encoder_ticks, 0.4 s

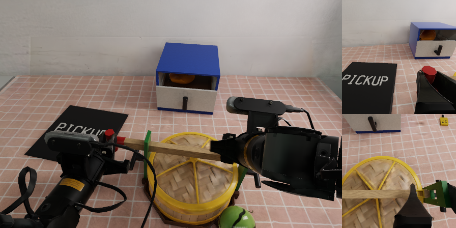R joints 56 83 -55 -45 57 88, 284 -122 166, 64 -11 -76, -17 -99 0, 46. L joints -41 84 -15 -37 -59 16, 321 170 155, 97 -16 -17, -16 -99 0, 20. Camera 15 33 510, 74 -1 -67, -1 -100 1
2683,2990,1418,1532,2694,3046,46,1582,3000,1874,1631,1374,2227,20

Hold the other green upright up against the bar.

2683,2990,1418,1532,2694,3046,46,1535,3014,1857,1579,1362,2246,0
